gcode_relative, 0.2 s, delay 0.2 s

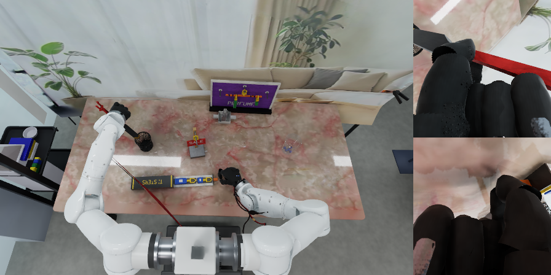R 375 -88 20, -8 84 -54, -99 -3 11, 0, tips 14 -152 178, 16 -145 171, -26 -133 97, -14 -131 88, 7 -125 77. L 571 399 288, -1 43 -90, 100 4 0, 7, tips -31 140 188, -29 142 179, -41 124 94, -31 125 85, -12 122 85. Camera -35 -34 1326, 45 1 -89, 2 -100 0

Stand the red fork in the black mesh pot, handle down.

T2 G91 G1 X0.5 Y-6.0 Z-21.8 A-2.1 B0.4 C1.3 S0.0
